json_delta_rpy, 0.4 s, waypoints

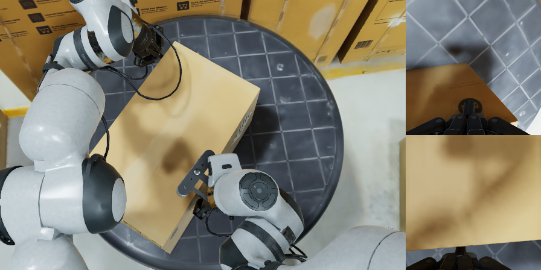R 314 52 177, 23 25 -94, 73 -68 0, 0. L 734 124 206, 9 -40 -91, 74 -59 33, 0. Camera 86 82 1164, 37 -5 -93, -12 -99 0

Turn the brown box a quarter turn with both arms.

{"right": {"position": {"x": 8.8, "y": 20.8, "z": 11.9}, "rotation": {"roll": 4.0, "pitch": 2.5, "yaw": -9.1}}, "left": {"position": {"x": -2.8, "y": -69.0, "z": 0.3}, "rotation": {"roll": -1.3, "pitch": -1.1, "yaw": -11.4}, "grip": 0.00}}
